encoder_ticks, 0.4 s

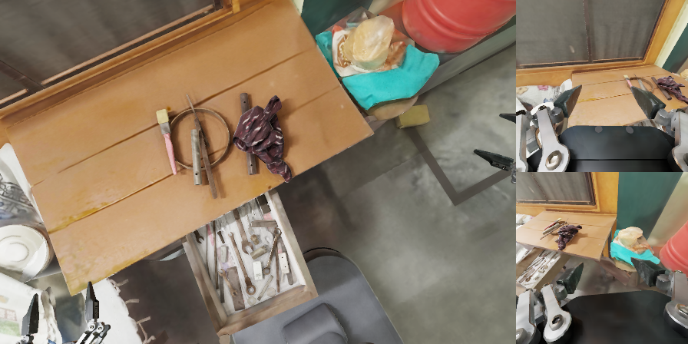R joints -137 54 111 122 55 -31 -48, 293 -464 215, 75 29 -60, 35 -94 -1, 88. L joints 96 -61 -70 -135 -39 33 24, 419 325 222, 93 -27 -26, -28 -96 0, 88. Camera 358 -12 751, 15 -8 -99, -49 -87 0
486,2657,3311,3430,2669,1699,1498,88,3137,1353,1254,514,1602,2422,2327,88

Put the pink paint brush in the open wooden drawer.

486,2657,3311,3430,2669,1699,1498,88,3049,1419,1386,502,1578,2516,2181,76
